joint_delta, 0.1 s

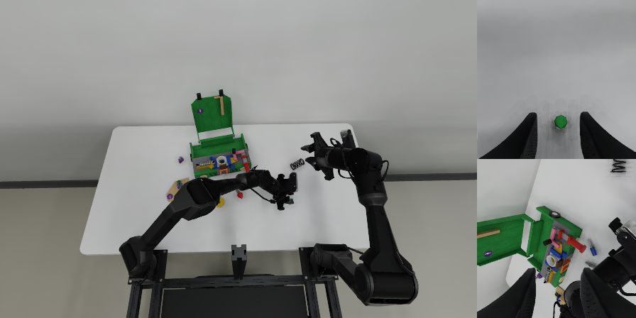R joints -2 63 -62 25 60 52, 276 -238 323, 56 35 -75, -66 -36 -66, 33. L joints -58 143 -106 -46 32 74, 242 -233 33, -7 -65 -76, -99 11 0, 30. Camera -126 -9 991, 50 -1 -87, -2 -100 1

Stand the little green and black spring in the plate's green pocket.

R500500500500500500501 L492517480514501485501
